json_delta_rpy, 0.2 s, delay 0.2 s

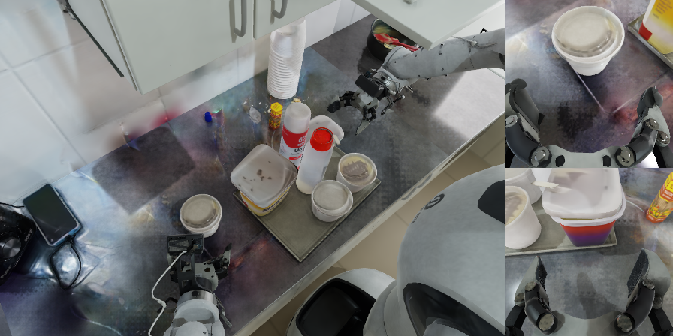R 432 -263 65, 11 92 -37, 99 -12 0, 108. L 422 271 68, 69 -54 -47, -62 -79 0, 120. Camera 169 358 820, 37 -37 -85, -69 -72 1

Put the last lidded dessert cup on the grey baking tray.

{"right": {"grip": 0.90}, "left": {"position": {"x": 18.1, "y": -14.9, "z": -8.4}}}
